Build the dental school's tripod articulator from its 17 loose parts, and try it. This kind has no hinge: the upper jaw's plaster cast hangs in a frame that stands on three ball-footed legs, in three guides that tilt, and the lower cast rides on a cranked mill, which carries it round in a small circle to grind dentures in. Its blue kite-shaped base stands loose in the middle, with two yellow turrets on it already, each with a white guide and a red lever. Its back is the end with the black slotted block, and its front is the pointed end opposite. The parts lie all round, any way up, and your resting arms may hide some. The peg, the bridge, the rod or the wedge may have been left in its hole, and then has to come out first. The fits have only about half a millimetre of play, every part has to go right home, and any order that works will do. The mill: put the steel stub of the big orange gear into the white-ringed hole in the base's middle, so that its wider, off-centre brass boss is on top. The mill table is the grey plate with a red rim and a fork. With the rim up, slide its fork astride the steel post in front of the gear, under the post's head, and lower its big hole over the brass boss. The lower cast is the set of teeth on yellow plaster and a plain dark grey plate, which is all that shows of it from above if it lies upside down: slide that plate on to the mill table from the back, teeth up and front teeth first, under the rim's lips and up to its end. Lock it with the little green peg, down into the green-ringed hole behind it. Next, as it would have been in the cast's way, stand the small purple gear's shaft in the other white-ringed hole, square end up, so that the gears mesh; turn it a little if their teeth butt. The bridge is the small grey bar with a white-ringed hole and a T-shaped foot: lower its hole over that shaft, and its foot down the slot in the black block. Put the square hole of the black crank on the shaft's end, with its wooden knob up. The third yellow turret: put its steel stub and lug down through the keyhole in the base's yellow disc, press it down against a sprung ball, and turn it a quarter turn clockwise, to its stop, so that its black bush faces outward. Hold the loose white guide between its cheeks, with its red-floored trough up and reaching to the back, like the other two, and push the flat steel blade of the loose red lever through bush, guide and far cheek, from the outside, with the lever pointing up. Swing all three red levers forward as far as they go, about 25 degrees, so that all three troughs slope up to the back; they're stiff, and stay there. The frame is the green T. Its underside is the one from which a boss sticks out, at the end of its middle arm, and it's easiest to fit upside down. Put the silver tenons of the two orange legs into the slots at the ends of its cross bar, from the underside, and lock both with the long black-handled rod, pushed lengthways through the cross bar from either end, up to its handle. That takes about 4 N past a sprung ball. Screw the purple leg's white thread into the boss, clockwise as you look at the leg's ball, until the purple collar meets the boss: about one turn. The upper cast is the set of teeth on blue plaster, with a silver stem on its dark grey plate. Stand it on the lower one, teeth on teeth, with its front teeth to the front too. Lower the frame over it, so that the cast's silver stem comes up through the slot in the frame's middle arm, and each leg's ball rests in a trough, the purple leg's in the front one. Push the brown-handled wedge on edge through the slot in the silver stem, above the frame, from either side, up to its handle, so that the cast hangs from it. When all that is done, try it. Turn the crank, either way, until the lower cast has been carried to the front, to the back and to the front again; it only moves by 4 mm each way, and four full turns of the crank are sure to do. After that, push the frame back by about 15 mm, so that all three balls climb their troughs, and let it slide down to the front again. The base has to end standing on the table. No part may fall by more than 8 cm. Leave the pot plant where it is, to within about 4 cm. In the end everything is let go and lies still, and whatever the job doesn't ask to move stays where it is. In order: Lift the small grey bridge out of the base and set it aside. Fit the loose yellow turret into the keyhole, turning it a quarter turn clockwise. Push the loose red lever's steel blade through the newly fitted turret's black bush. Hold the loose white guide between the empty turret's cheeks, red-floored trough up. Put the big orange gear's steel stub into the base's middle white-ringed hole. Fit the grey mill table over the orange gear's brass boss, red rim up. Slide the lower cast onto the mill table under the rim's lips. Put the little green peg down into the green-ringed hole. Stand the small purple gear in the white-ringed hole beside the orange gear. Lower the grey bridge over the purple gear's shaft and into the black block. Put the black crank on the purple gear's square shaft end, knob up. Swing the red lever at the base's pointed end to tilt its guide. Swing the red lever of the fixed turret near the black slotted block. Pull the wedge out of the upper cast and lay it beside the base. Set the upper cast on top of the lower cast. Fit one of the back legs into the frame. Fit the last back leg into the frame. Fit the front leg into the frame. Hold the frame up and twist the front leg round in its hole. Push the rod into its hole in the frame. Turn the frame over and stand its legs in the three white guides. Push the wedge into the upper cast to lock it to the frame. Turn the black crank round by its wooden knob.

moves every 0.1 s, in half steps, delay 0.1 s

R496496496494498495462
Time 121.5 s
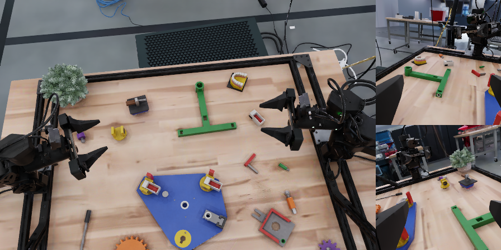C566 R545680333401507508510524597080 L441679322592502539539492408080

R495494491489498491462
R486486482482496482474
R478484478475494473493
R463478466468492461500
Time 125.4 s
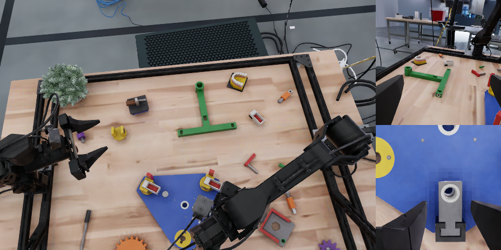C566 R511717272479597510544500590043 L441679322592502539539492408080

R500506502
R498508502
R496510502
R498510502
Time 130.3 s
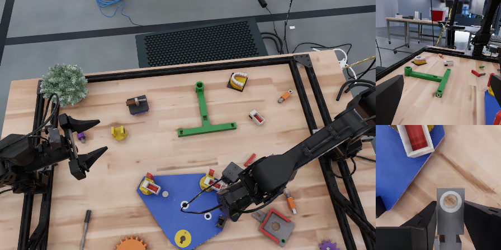C566 R534716291491599508570501571024 L441679322592502539539492408080

R530540523495528493490
R518530516497522494490
R507514507498510498490
R504506504
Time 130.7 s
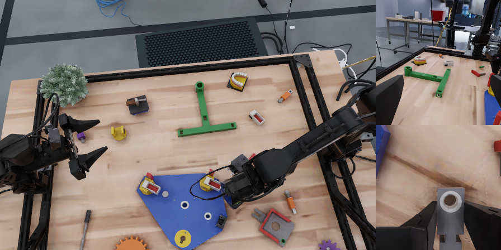C566 R539723295497600506582500557024 L441679322592502539539492408080

hold
hold
hold
R500506498
R500508498
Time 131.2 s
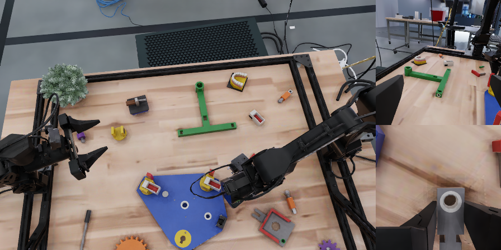C566 R539724296497600505583500556024 L441679322592502539539492408080

R500508500
R502508500
R502510500
R502508500
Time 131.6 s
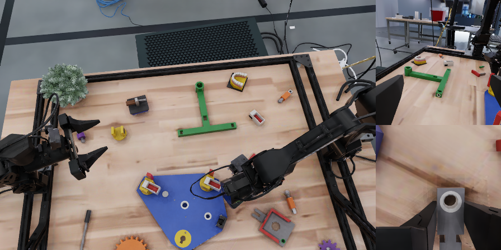C566 R539725295497600505583500556024 L441679322592502539539492408080

R500506500
R502510500
R500500500
R500500500
R498500500
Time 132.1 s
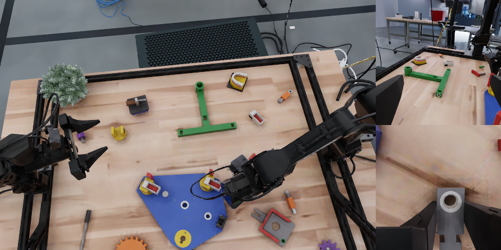C566 R539726295496600505583500556024 L441679322592502539539492408080

R500498500
hold
hold
R502500500500500502514
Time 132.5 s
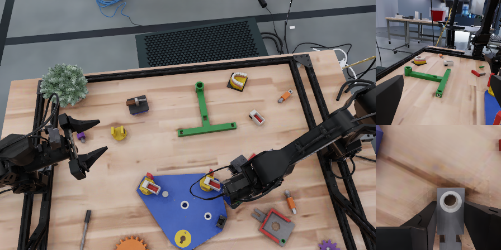C566 R539726295497600505583500556024 L441679322592502539539492408080

R502500500500500502510
R500500500500500500507
hold
hold
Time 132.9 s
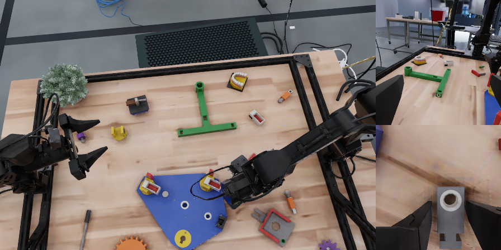C566 R539726295496600505583500556033 L441679322592502539539492408080

hold
hold
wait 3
R502492500 L500504502494498503477
R502484500 L500506504489498507477
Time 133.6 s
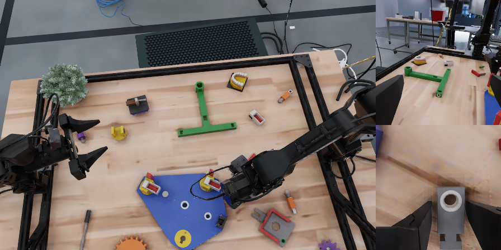C566 R539725295496600505583500556033 L441679322592503539539492408076

R502466500498496502500 L501512508477494514486
R502452500497492506500 L503518512468490521500
R506432503494478516500 L503524514457486526500
R511418507492464523500 L502528518451480529500
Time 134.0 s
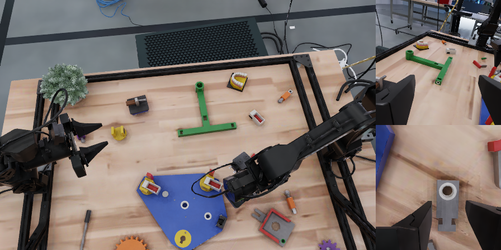C566 R540718295493600504580503560033 L441681324589519541545480413058

R521414514494444538500 L502530520449476531500
R526416519497430550500 L502532520451474531500
R530424519506424559500 L502534520452470533500
R532430519512426563500 L502536520454466534500
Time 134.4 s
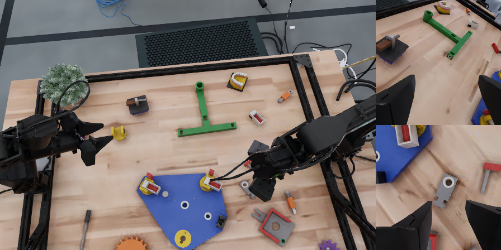C566 R544700298466594491546525585033 L441687328574552543564465432058

R534444520521430566500 L502536520458462534500
R530452521527436571500 L500538520460460534500
R527464515530446563500 L500538520463458532500
R521472512530458557500 L500540520466456535500
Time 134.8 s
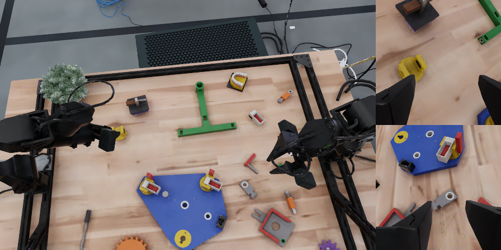C566 R550689301434572478490520598033 L442695332547579539587467463058

R514482505522472540500 L498542520470456535500
R508490505515484526500 L498542518474454536500
R504494502507494513500 L496538518479458532500
L497532514485466529500
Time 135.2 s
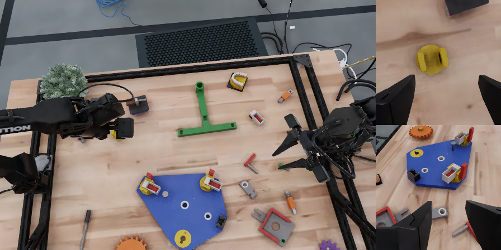C566 R553684302421555473469501595033 L441704336515594531599486497058

L495526510490476521500
L497518506494484516500
L500508502497492508500
hold
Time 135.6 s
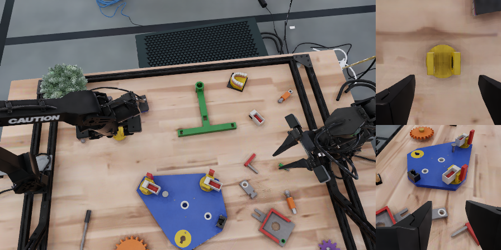C566 R553684302420554473468500595033 L441708338497597526599500513058

hold
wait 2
L500508502
L499516506
L497528508
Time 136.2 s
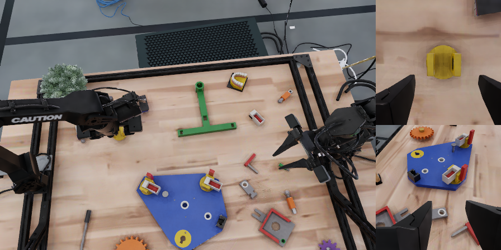C566 R553684302420554473468500595033 L441709338496597526599500514058

L497532510
L497526508
L497522506498502502500
L498520504
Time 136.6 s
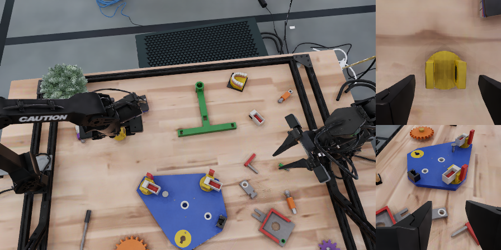C566 R553684302420554473468500595033 L440714340496597526599500514058

L500516502
L500512504
L498512502
L498510502
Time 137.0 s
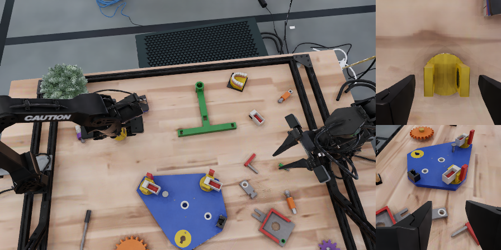C566 R553684302420554473468500595033 L440717341496597525599501513058

L498510502
L500510502
L500508500
L500504500500500500471
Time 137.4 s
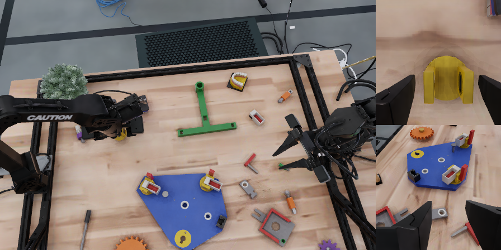C566 R553684302420554473468501595033 L440719341496597525599501513058

L500502500500500500471
L498502500500500500481
L498502500500500502490
L498502498500500502490
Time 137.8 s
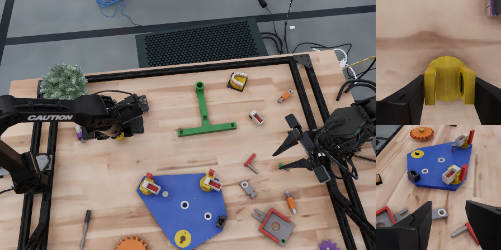C566 R553684302420554473468501595033 L440719341496597525599501513039

L500500500500500500490
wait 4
L500494500
L500486500
L512470497500502500490
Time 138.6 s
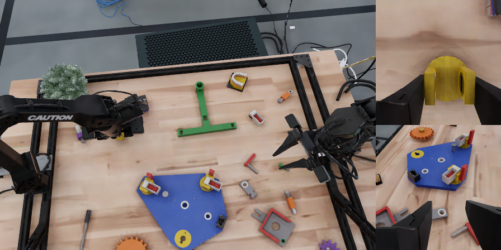C566 R553684302420554473468501595033 L440719341495597525599501513039

L525460494500504498490
L550454483498508498490
L567454473498512498490
L591460453498516498490
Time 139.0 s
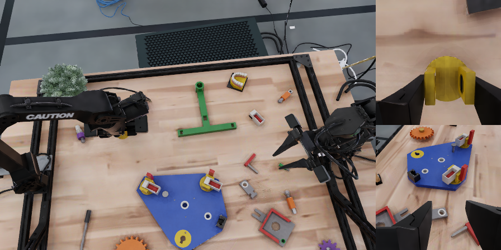C566 R553684302420554473468501595033 L446712339496597524600502509039

L605470440496520498490
L606476424496520498490
L603478416494520497490
L592486405496520498490
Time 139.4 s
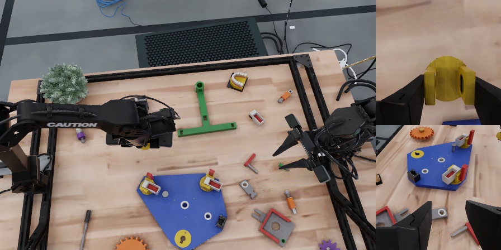C566 R553684302420554473468501595033 L466706326500598522600501495039

L586490400496520498490
L575498393496520500490
L568502386496520500490
L556510381496518500490
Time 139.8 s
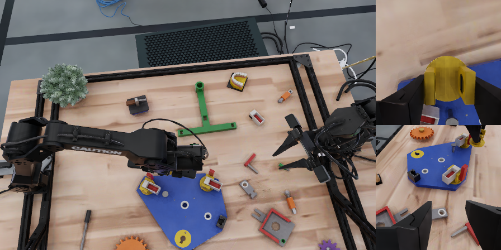C566 R553684302420554473468501595033 L482706305503598519598501481039

L549514376496518500490
L537516373496518502490
L527518372496520502490
L517516387496516500490
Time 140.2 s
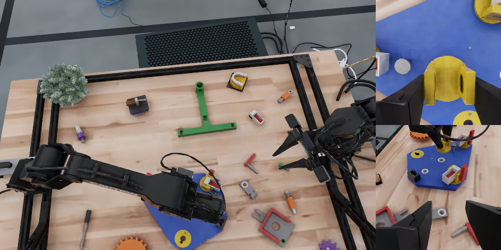C566 R553684302420554473468501595033 L491710280504599516595502468039

L510514401496514500490
L503510432498508500490
L503506454498506500490
L502502480
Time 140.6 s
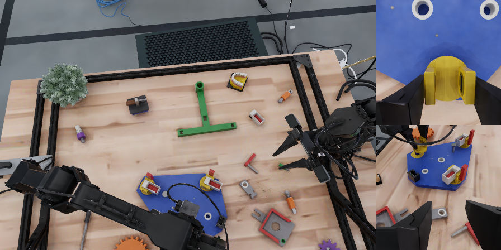C566 R553684302420554473468501595033 L493713262504599514591502460039

L503498494
L502496500
hold
hold
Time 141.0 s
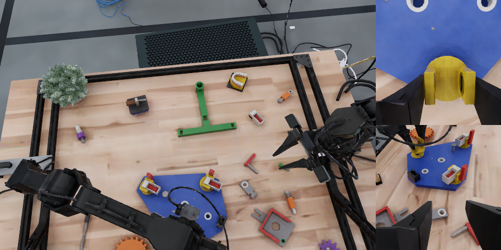C566 R553684302420554473468501595033 L493714261504599514591502459039

hold
L494494503500512502490
L487492507500522504490
L475488514499544508490
L462486518499562510490
L447482525495584512490
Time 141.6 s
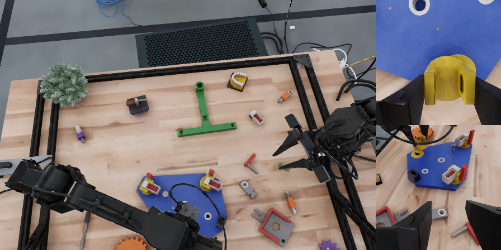C566 R553684302420554473468501595033 L489712263503599512581505441039

L437482528495596514490
L427486529493602513490
L423490528491602511490
L423496526489600509490
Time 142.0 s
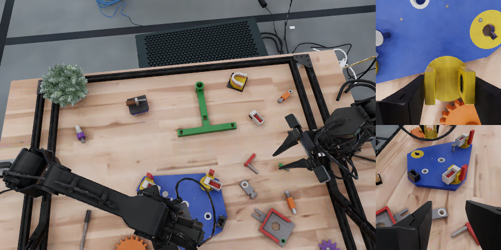C566 R553684302420554473468501595033 L476708268499600505527506404039

L421500524489600507490
L427506523488600503490
L434512517486602503490
L448518513486602501490
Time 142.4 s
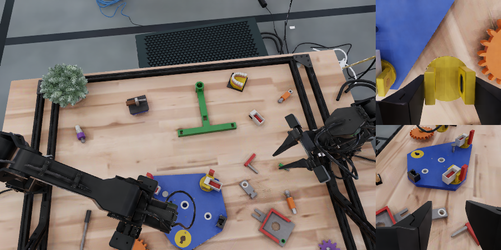C566 R553684302420554473468501595033 L460708273495600498459496409039

L457520508484602498490
L463520506482600494490
L463522504483602492490
L466522503481600490490
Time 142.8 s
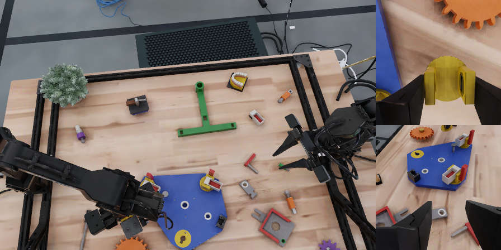C566 R553684302420554473468501595033 L451712274492599489410488459039

L464520502481600490490
L468518503483588488490
L472516501483576488490
L480512502489552491490
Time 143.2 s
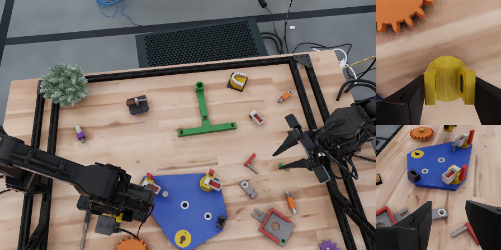C566 R553684302420554473468501595033 L444716275489598482403493523039

L488506501493534493490
L494502499496516498490
L498500500498506500490
hold
